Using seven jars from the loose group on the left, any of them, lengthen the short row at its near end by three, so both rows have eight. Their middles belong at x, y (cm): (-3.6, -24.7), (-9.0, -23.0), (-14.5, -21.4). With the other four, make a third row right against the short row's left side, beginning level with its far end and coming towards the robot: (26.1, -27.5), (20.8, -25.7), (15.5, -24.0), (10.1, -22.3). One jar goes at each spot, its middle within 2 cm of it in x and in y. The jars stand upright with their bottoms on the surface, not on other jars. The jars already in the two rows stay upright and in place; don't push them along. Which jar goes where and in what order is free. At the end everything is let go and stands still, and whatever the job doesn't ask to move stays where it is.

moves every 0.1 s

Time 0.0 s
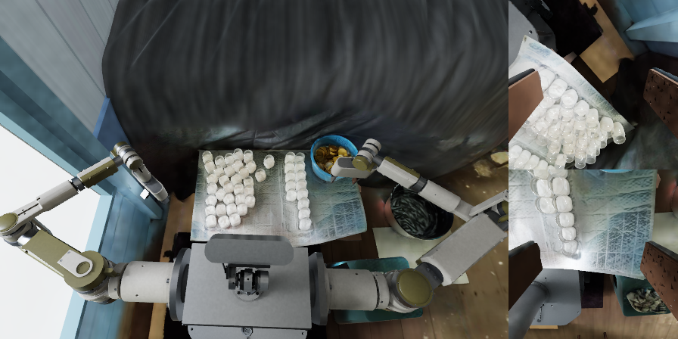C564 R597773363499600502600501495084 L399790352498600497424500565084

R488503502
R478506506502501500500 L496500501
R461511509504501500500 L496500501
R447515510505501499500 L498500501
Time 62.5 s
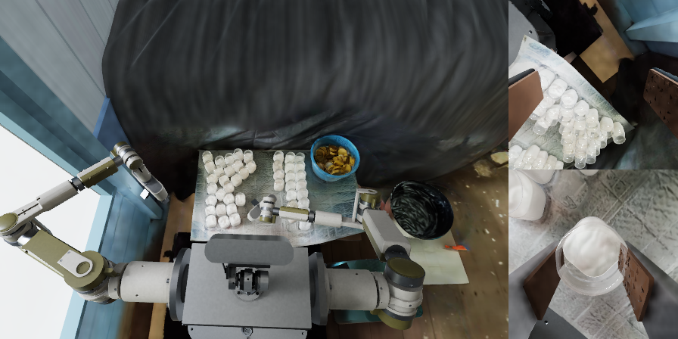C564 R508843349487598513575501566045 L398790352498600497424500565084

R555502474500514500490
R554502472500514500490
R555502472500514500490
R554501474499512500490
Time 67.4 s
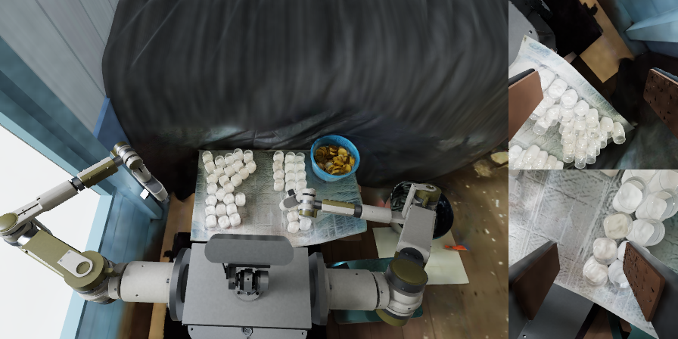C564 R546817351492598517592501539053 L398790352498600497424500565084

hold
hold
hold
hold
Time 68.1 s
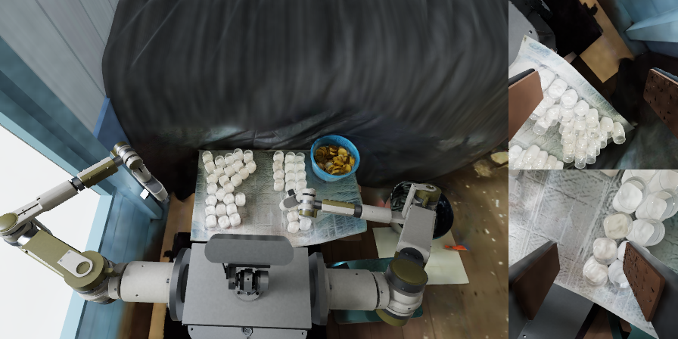C564 R546817351492598517592501539053 L398790352498600497424500565084

done
